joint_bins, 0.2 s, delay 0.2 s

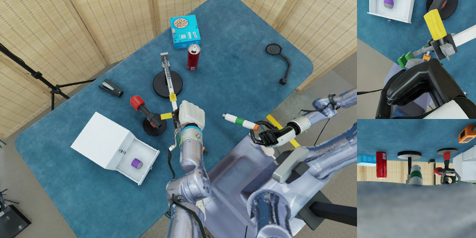R joints 9 -86 6 -87 20 -69 -276, 205 -91 170, 89 28 -36, -30 95 1, 25, tips -23 94 112, -42 113 138, -31 76 72, -48 78 65, -63 79 55. L joints -72 -32 -20 -125 20 10 69, 357 130 254, -13 16 -98, 53 -82 -21, 35, tips 11 92 117, 31 120 140, 29 79 84, 44 75 72, 59 76 62. Camera 242 261 920, 22 -19 -96, -65 -76 0

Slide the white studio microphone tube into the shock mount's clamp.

128 128 128 128 128 128 128 0 128 128 128 128 128 128 128 128 128 128 128 128 128 128 128 144 104 140 130 134 181 138 0 128 128 128 128 128 128 128 128 128 128 128 128 128 128 128
